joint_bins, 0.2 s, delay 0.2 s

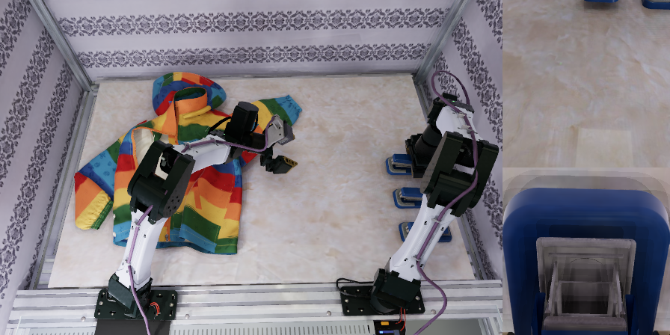R joints -24 123 95 -62 -1 68, 373 -466 28, -1 1 -100, -100 2 1, 56. L joints -31 129 88 5 51 30, 394 -105 86, 0 -92 -39, -100 -1 1, 84. Camera -150 8 953, 49 1 -87, -2 -100 -1

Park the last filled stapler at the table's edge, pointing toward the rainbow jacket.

128 129 125 132 128 128 107 128 128 128 128 128 128 225
